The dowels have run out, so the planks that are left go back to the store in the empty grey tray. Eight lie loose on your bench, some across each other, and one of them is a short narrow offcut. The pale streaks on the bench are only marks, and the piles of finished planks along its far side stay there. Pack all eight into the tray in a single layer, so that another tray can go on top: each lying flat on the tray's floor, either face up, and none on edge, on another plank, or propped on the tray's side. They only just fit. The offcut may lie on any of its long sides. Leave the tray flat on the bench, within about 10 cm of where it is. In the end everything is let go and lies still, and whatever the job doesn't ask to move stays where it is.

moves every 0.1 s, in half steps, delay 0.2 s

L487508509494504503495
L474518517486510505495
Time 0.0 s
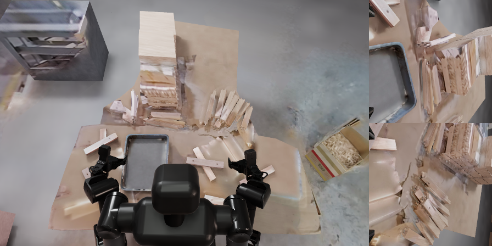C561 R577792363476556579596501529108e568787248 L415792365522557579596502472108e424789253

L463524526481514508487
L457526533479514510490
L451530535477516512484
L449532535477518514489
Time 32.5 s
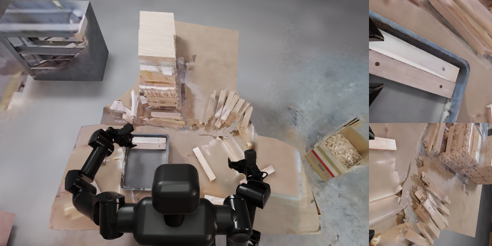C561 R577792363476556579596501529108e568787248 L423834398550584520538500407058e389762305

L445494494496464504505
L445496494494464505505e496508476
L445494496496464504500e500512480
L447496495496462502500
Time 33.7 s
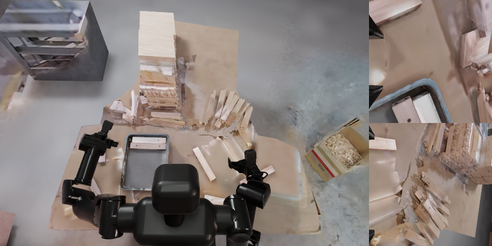C561 R577792363476556579596501529108e568787248 L390833397515591539593501463064e388766298

L452502501496462498500
L470500501498476498500
L476500501498480498500
L470502499496478500500
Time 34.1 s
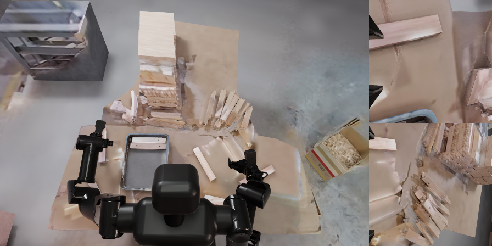C561 R577792363476556579596501529108e568787248 L381834396505592538599500487064e392769301

L470502499496476500500
L484500502498486498500
L488500501500490498500
L486500501500488498500
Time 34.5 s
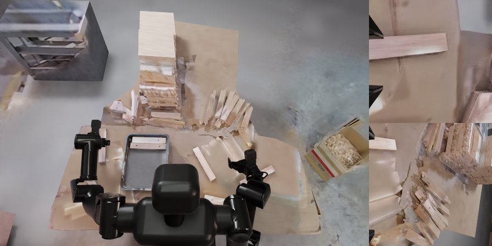C561 R577792363476556579596501529108e568787248 L375835396499593536600501501064e395770304

L486502499498488498500
L488500501498490500500
L488500501498492500500
L490500501500492498500
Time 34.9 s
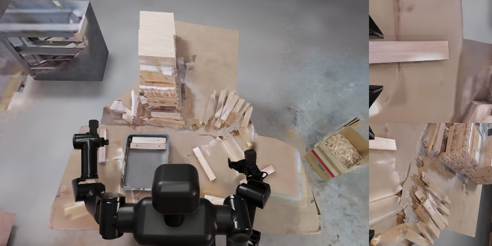C561 R577792363476556579596501529108e568787248 L372835396497594535600500508064e397770306

L488500499500492500500
L490502499498492500500
L496502500
hold
